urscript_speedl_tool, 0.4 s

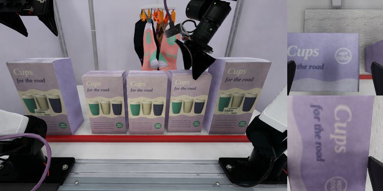R 160 101 450, -47 88 3, 0 -4 100, 86. L -300 -24 424, 0 57 82, 100 0 0, 86. Camera 338, 0 39 92, 100 0 0

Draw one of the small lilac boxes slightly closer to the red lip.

speedl(in_tool([-0.010, -0.007, 0.019, 0.03, 0.00, 0.03]), a=5) # right
rq_move(1) # right
speedl(in_tool([0.000, 0.000, 0.000, 0.00, 0.00, 0.00]), a=5) # left
rq_move(0) # left
